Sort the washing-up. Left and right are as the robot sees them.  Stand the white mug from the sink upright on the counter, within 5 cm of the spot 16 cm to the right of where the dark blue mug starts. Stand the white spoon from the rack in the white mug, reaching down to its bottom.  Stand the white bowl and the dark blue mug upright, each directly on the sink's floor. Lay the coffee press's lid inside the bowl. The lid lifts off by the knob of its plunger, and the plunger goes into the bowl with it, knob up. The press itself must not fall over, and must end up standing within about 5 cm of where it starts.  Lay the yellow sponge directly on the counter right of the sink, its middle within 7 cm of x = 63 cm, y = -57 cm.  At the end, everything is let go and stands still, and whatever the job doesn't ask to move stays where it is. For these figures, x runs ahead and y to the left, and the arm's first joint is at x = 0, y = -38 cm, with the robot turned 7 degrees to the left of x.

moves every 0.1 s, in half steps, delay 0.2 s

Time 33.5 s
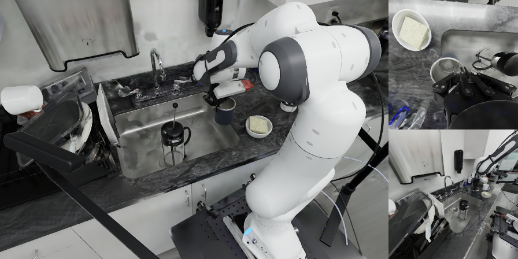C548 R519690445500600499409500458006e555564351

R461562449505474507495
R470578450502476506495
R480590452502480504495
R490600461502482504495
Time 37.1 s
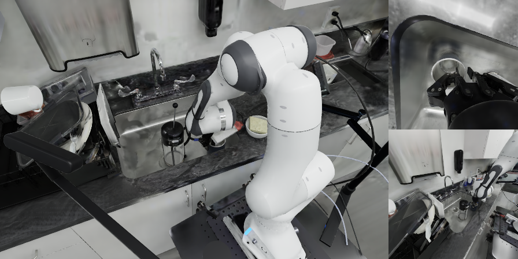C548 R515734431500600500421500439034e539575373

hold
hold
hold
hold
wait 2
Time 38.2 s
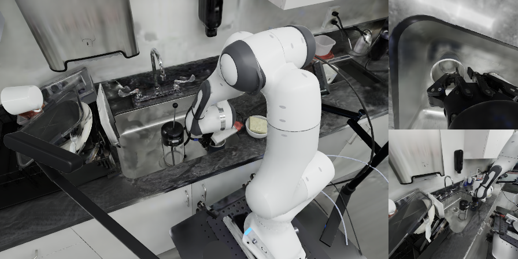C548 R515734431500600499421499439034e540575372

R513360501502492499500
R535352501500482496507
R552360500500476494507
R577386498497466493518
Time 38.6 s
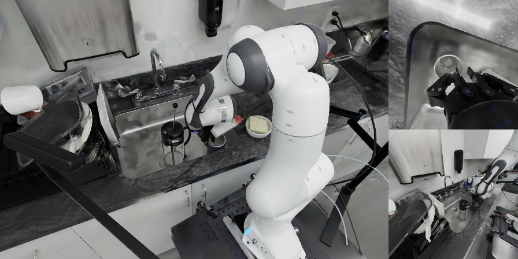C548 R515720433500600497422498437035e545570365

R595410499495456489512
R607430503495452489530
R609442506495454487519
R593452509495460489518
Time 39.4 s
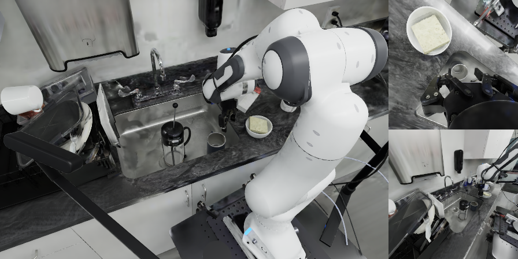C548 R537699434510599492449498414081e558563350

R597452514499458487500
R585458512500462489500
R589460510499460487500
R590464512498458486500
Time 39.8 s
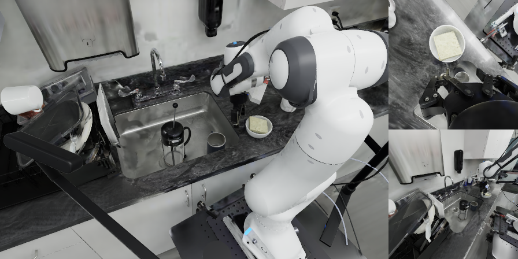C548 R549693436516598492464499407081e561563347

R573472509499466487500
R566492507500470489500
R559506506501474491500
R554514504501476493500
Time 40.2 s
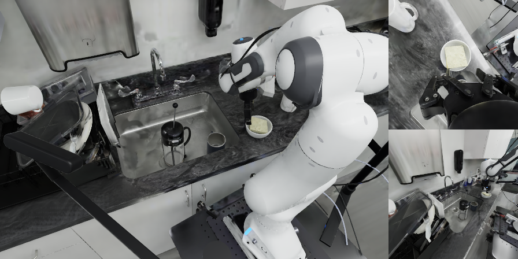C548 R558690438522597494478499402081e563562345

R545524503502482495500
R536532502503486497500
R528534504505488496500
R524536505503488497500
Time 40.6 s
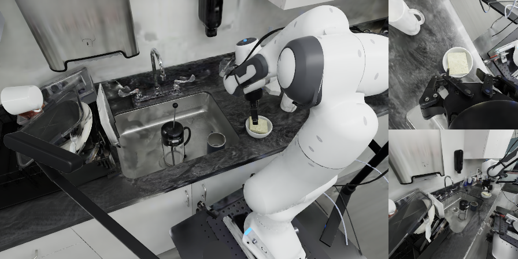C548 R564691438524597494484498401081e563562345

R522534506503488497500
R521532509503490497500
R523530508506490498500
R521528509506490498500
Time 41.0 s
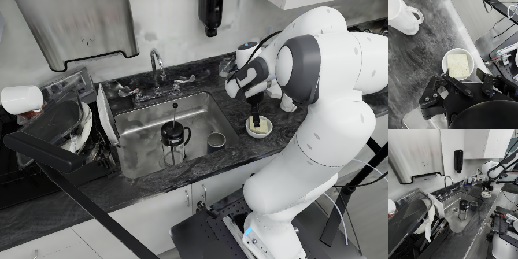C548 R565695437525597494486498401081e563563347

R520522507504490498500
R518518506504492498500
R516514506504492498500
R514512507504492498500
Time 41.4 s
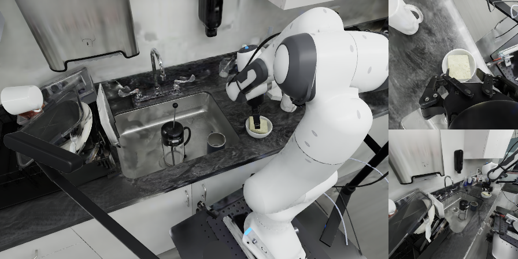C548 R566697437525597495486498401081e562563348

R513510505504492498500
R513510505504492498500
R510510504504492498500
R507508501
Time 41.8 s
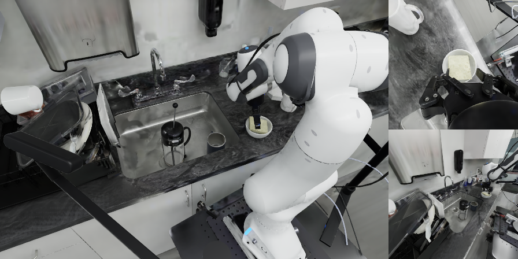C548 R567697438525597496488499401081e562563348

R504504500
hold
hold
hold
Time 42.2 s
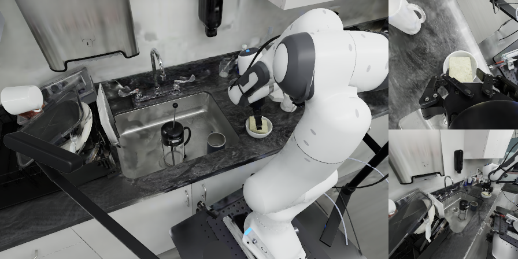C548 R568699438526597497490500400081e562563349

hold
R503512501500498500500
R507528501500494500500
R511540500
R513548499
R511542500
R509534501
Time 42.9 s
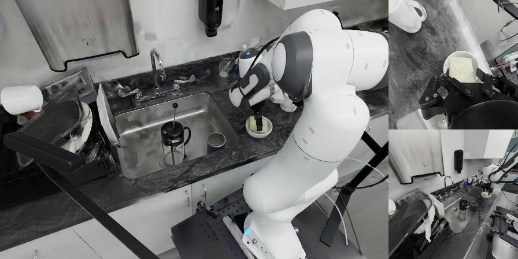C548 R569702438526597499493501400081e562564351

R504520500
R503512501
R502504499
hold
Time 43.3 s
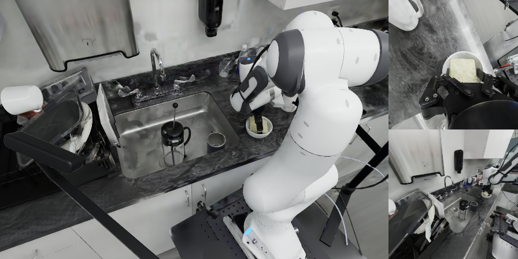C548 R570706438526597499493500400081e561564354

hold
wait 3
R502502499499500498460
R502502499499500498460
R500502500500500500460
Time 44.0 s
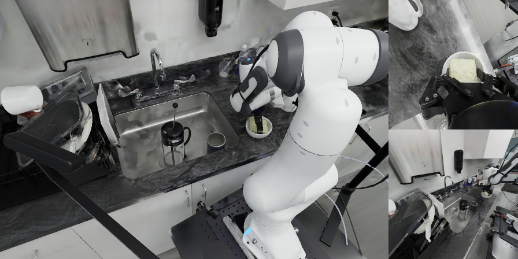C548 R570706438526597499493500400079e561564355

R500502500500500500460
R500502500500500500460
R500502500500500500460
hold
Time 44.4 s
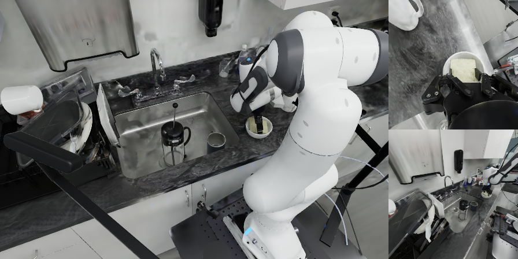C548 R570706438526597499494500400067e561564354

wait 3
R500484500
R500466500
R500438500
R500412500
R497414499
R495428498
R491450493
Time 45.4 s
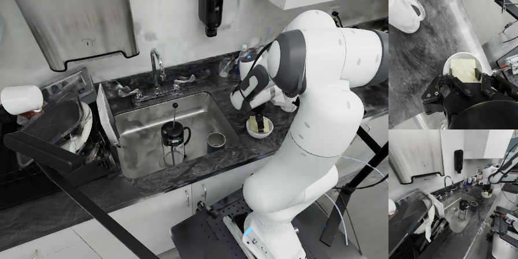C548 R571701439527596498493500400067e562564352

R490468491
R490478491
R490480491
R490480491
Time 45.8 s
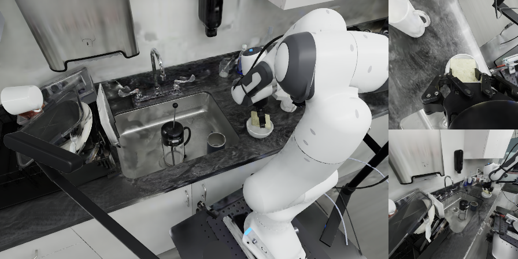C548 R571698439527596499493501400067e563563348

R489482494
R491488495
R492496497
R494504496
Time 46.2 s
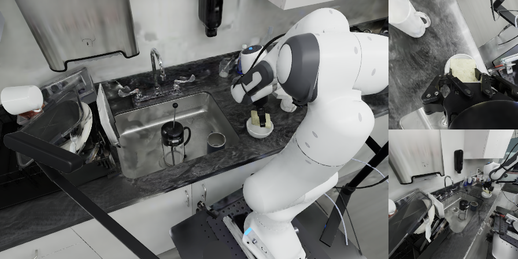C548 R571695439527596499494501400067e564563346

R496508495
R497508497
R497506499
R499504503
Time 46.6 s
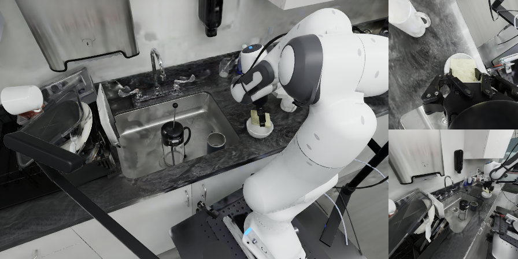C548 R570695438526596499494500400067e564563345

R500502504
R500502504
R500502504
R500502504
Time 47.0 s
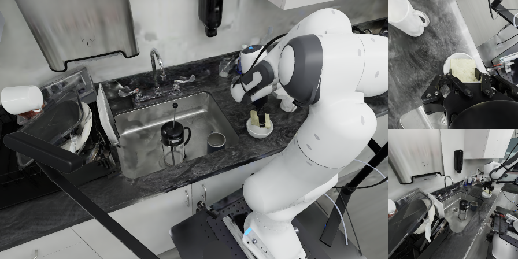C548 R570695438526597499494500400067e564563345

R500502504
R500502504
R500502504
R500502504
R502502504
R502502504
R502502504
hold
R496488517499500498490
R491472530498500496490
R480470556497500493490
R473474576495500489490
R468484589494502485490
R475496571494502485490
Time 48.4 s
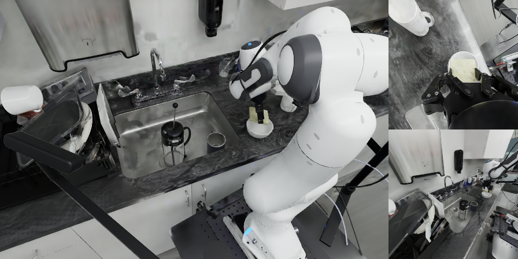C548 R567691444526597501494502400067e562563348

R476504573494502485490
R475508575494504485490
R472504583494506485490
R477500570495508487490
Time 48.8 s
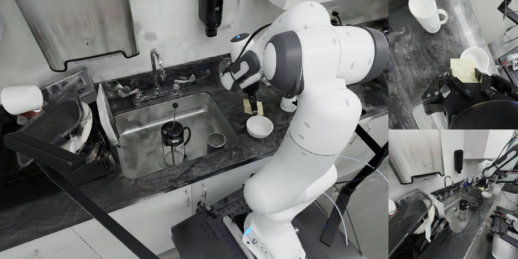C548 R563691455530595500497501400067e557565357

R475502575496508486490
R472506579496508486490
R469506587496506486490
R474506572497506488490
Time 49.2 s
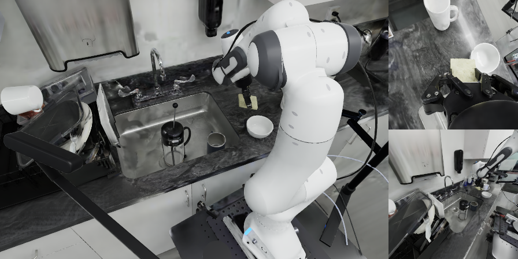C548 R559692466534594499496501400067e552570367

R475510575497506488490
R474514578496508486490
R471514586498508486490
R476510573497508488490
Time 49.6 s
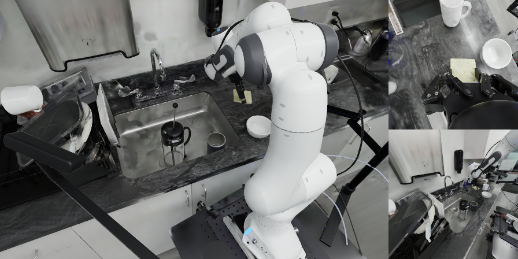C548 R554694476538593499497500400067e547575376

R475518575499508487490
R475524575499508487490
R479524569499508487490
R483538557497508488490
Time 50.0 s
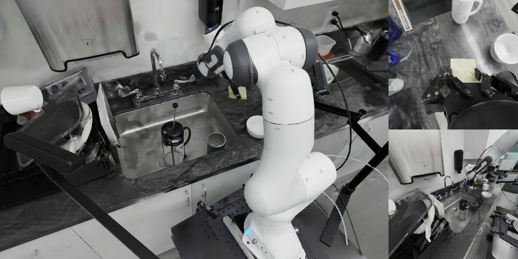C548 R550698487542591499497500400067e542583385

R488546544498508490490
R492548534499508492490
R497536523500508494490
R500528515500508496490
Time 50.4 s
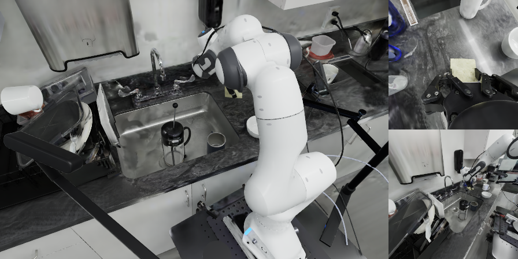C548 R547705494545589499497500400067e538591392

R501520513500508496490
R501514508501508497490
R501514508501508497490
R503512507501508497490
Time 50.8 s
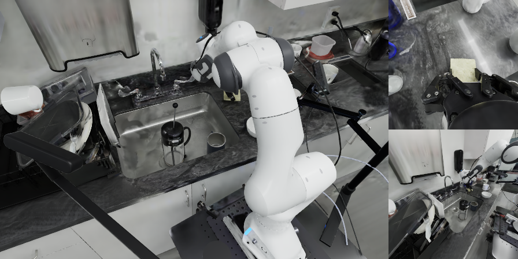C548 R547710495546589498497499400067e537595395

R503512507502508499490
R503514507504508498490
R503514507504508498490
R503510507504506498490
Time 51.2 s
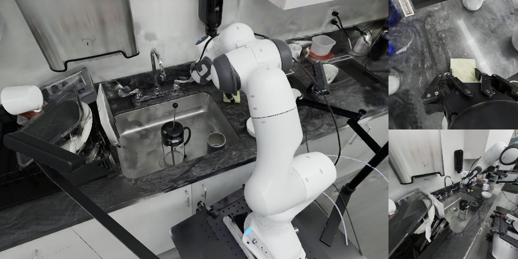C548 R546713495546588497497498400067e536597396

R503504507504506498490
R502498510504506498490
R502496510504506498490
R502494510504506498490
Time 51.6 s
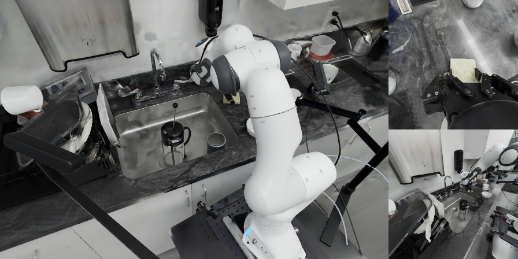C548 R547714495547588497496498400067e536598397

R503496507504506498490
R503496507
R504498505
R505498502500502500520
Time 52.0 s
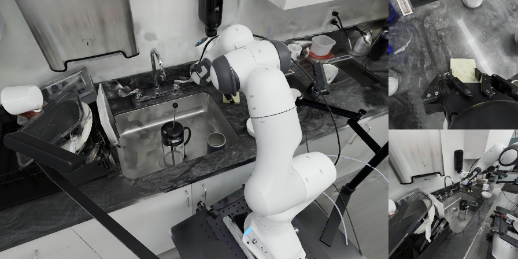C548 R546714496547588497495500400067e536598397

R506498500499500498520
R506498498499500498520
R503498497499500498513
R501496497
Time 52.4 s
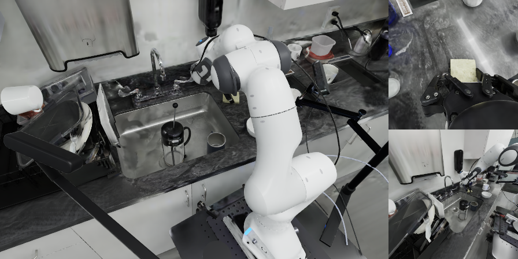C548 R547714497546589497493500400085e537598397

R501496497
R502496499
hold
hold
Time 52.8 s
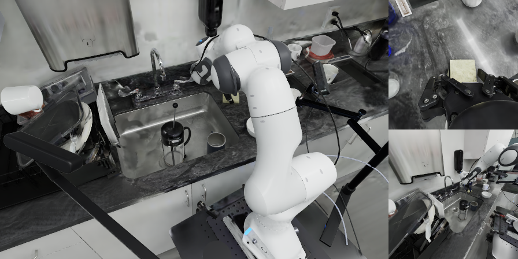C548 R546714496546589497493500400086e537598397

hold
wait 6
R487472499
R473444498
R467412488497500503500
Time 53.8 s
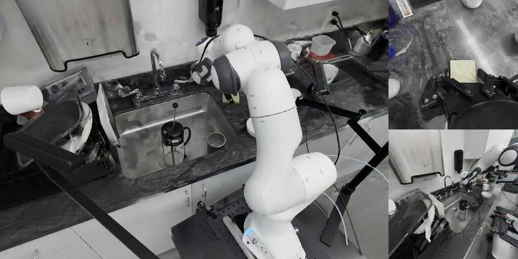C548 R547714496547588497493500400087e537598397

R463388479496502506500
R487394453493502514484
R511410433491504519484
R532436415488504522460
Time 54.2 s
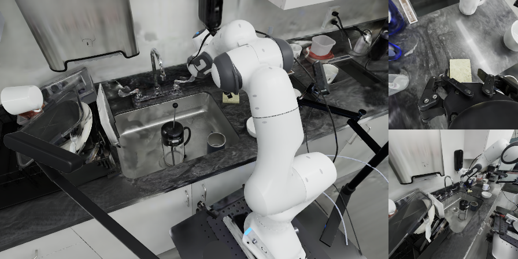C548 R543700496547588496492500400086e538593393

R545458401487504525472
R550468397486504528474
R533480413488502524489
R531480413491502525492
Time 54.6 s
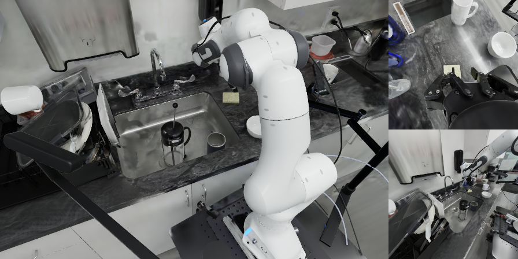C548 R550691487541591490489494401043e543584387

R529482414492502527491
R533480408492504527492
R527484424493502525500
R530486422494502526500
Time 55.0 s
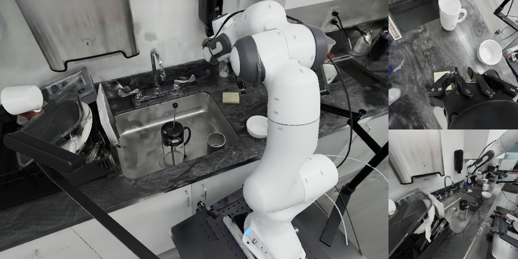C548 R557687477534593485487489402034e549577380

R533488417494504528500
R536490415493504529500
R537504417494504526500
R529516425495502524500
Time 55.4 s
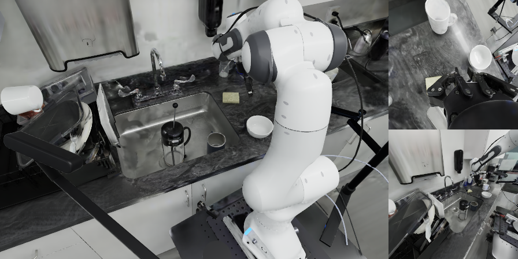C548 R563684467526594480485484402034e553572373

R517526437498502520500
R505536455501500519500
R496538469502500516500
R493536479504500516500
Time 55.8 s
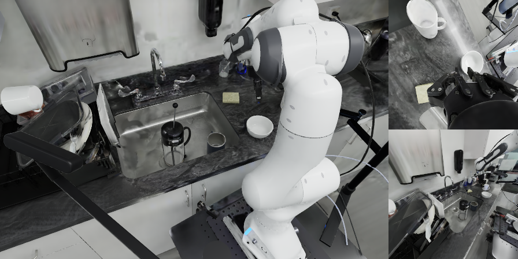C548 R569686458521595476484479404034e557570369

R493532483504500514500
R495528487504500514500
R495528489504500514500
R496528491505500513500
